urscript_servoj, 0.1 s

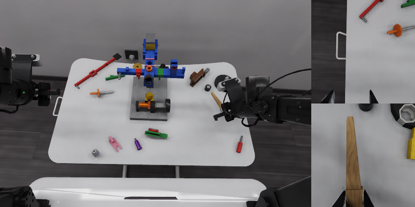R joints 2 94 38 -6 -8 -18, 334 -268 58, 43 17 -89, 37 -93 0, 16. L joints 5 69 49 -39 3 4, 302 318 187, 48 -1 -88, 0 -100 1, 37. Camera 0 -1 700, 48 -2 -88, 1 -100 3
servoj([0.0391, 1.6462, 0.6597, -0.0994, -0.1482, -0.3172]) # right
rq_move(209) # right
servoj([0.0914, 1.1964, 0.8505, -0.6793, 0.0445, 0.0627]) # left
rq_move(147) # left

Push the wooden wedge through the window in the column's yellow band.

servoj([0.1166, 1.5514, 0.5875, -0.0533, -0.1479, -0.3087]) # right
rq_move(255) # right
servoj([0.0857, 1.1588, 0.8714, -0.7669, 0.1048, 0.0917]) # left
rq_move(146) # left
